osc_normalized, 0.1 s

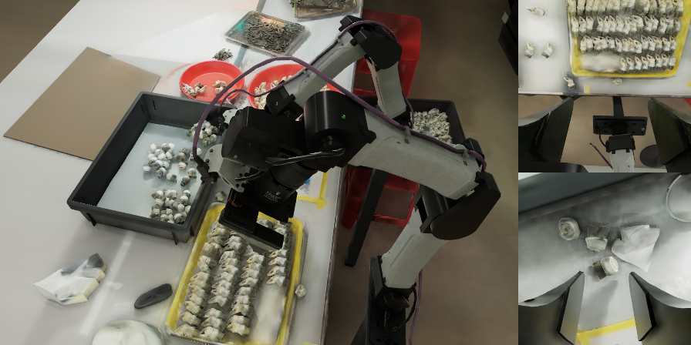R 387 -71 35, 53 -19 -82, -31 -95 2, 50. L 271 295 321, 47 1 -88, 1 -100 -1, 87. Camera 191 660 908, 14 -62 -77, -98 -21 -1

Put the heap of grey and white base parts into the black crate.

[-0.002, -0.003, 0.001, 0.000, 0.000, 0.000, -0.15, 0.000, 0.000, 0.000, 0.000, 0.000, 0.000, -1.00]
